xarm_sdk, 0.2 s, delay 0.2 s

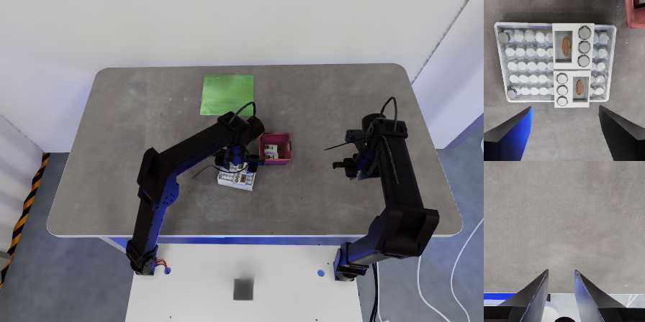R 250 -336 149, 0 0 -100, 2 -100 0, 24. L 298 28 90, -1 1 -100, -20 -98 0, 59. Camera -158 -19 968, 49 3 -87, 3 -100 -2
right.set_servo_cartesian([250.1, -335.6, 149.0, 180.0, 0.0, 1.0])
right.set_gripper_position(222)
left.set_servo_cartesian([298.1, 27.7, 89.9, -179.8, 0.5, -11.3])
left.set_gripper_position(561)

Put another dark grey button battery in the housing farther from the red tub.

finish()
